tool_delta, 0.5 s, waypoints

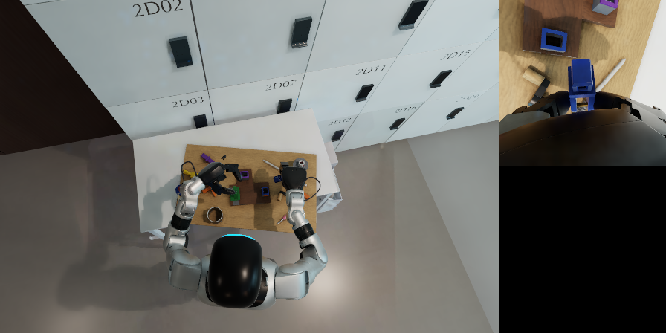R 143 1082 377, -26 93 28, -20 -33 92, 23, tips -27 70 135, -27 99 127, -55 42 57. L -32 964 306, 84 34 -41, 50 -22 84, 33, tips 27 60 129, 32 104 128, 56 43 50. Camera 1181, 1 93 36, 100 -1 0

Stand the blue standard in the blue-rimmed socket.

R545451502496514472477i500500500 L490525518508497506506t500500500i500500500
